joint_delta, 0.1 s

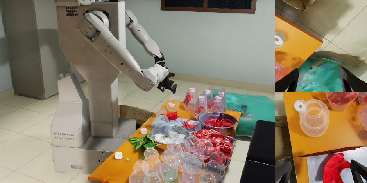R joints -50 -14 92 93 -75 -48 -30, 425 238 199, 23 44 -87, 89 -46 1, 89. L joints 38 90 -84 -103 -62 -25 29, 357 561 175, 17 8 -98, -33 94 2, 63. Torso joints -584. Base. Camera 524 -1787 935, -15 93 -34, 99 16 0

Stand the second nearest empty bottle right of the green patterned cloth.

R478466536546471525501501 L500500500500500500500503
